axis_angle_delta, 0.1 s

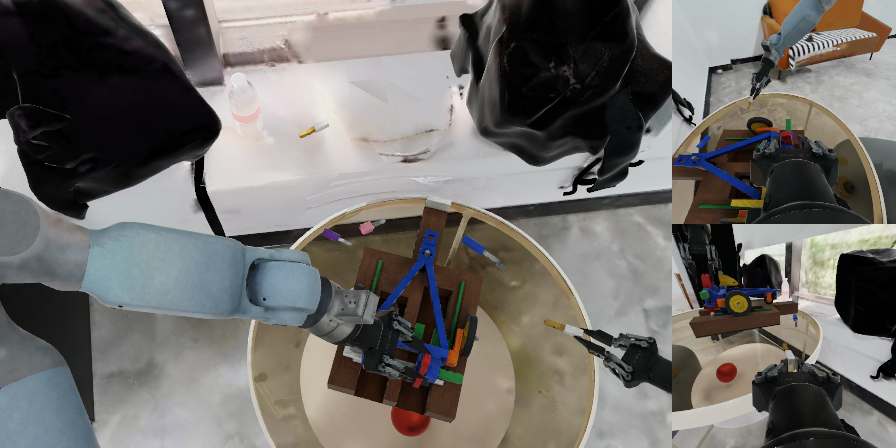R 570 -267 67, 25 86 -44, 96 -27 2, 16. L 382 -24 196, 9 -70 -70, -99 -13 0, 36. Camera 129 17 1232, 37 15 -92, 39 -92 0

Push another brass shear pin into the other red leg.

right position: -0.1 -0.1 -0.1; rotation: -0.16 -0.98 -0.07 0.1; gripper: 0.0
left position: 0.0 0.0 0.0; rotation: -0.98 0.11 0.14 0.1
